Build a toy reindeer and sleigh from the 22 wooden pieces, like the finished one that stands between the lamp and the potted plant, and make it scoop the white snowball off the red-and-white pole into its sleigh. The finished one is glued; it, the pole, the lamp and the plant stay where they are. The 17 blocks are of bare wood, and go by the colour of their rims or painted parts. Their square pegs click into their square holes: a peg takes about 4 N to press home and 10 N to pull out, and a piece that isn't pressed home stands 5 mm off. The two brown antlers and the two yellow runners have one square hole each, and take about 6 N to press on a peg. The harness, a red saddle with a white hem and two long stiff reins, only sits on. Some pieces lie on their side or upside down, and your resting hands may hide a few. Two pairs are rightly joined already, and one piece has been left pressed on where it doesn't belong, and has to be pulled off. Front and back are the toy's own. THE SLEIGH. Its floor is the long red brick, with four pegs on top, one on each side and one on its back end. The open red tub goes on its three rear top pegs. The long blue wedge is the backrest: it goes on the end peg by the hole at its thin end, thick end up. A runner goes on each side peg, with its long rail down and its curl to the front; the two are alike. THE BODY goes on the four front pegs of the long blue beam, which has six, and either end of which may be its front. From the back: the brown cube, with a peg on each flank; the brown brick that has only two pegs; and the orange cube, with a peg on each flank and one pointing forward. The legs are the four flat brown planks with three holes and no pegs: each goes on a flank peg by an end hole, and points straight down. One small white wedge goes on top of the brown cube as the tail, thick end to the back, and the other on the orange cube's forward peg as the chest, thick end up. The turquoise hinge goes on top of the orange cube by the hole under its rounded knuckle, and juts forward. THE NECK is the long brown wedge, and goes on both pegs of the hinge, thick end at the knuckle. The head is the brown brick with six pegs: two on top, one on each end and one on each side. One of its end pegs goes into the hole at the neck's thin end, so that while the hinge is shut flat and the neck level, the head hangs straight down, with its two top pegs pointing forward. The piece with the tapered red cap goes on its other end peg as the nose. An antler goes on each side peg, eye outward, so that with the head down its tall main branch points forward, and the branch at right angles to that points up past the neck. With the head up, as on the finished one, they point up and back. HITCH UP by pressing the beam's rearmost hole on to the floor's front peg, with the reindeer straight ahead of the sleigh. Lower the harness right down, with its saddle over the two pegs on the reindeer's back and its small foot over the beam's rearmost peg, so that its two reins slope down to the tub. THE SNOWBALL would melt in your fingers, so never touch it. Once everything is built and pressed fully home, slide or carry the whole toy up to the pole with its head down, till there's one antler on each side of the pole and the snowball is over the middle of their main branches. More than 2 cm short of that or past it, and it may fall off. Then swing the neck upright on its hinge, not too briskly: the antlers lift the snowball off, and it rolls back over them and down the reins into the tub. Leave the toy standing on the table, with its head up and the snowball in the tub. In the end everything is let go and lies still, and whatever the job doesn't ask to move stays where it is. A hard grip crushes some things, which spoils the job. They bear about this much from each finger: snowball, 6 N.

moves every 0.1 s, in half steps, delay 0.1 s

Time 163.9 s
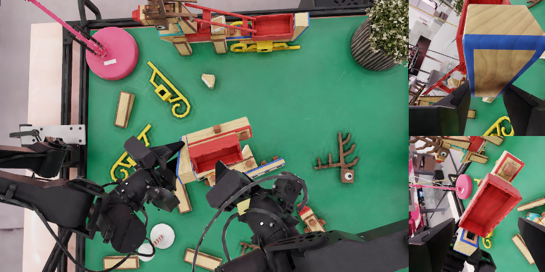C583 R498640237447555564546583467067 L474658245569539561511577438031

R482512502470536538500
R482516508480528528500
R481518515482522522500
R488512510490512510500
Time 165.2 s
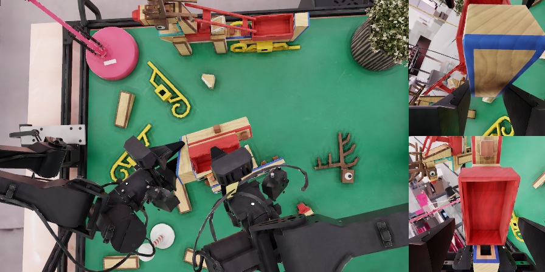C583 R492647241448553567508581442067 L474658245569539561511577438031

R484518520
R488516516
R492510509
R496506504
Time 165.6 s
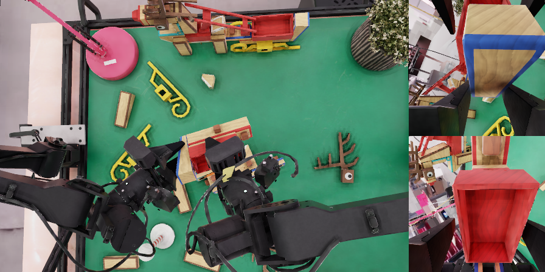C583 R489650245448553567508581442067 L474658245569539561511577438031

R499502501500500500470
R499502501500500500470
R500500500500500500481
R500500500500500500486
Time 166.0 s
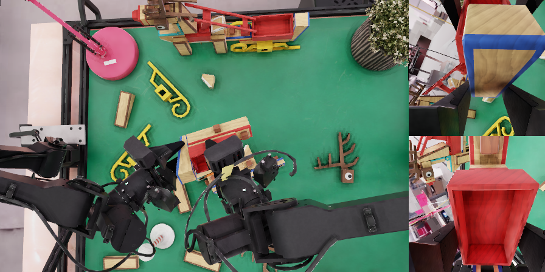C583 R489651245448553567508581442052 L474658245569539561511577438031

R500500500500500500486
R500500500500500500486
hold
L500500500500500500514
L500500497499500499514
L500500500500500500511
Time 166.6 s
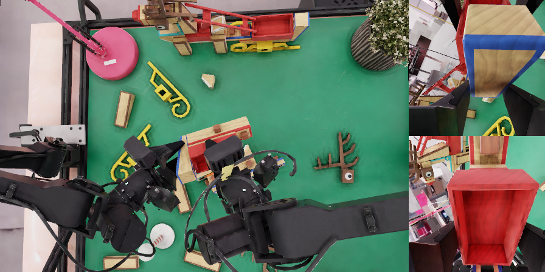C583 R489651245448553567508581442052 L474657245569539561512577438037

hold
hold
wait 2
L482490484
L465480464
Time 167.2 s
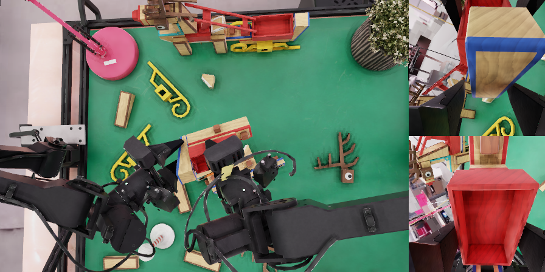C583 R489651245448553567509581442052 L474657245569539561512577437043

L460458460499500504500
L465448467500500511500
R507482487 L477426492502500524519
R516466474 L482418513504502537519
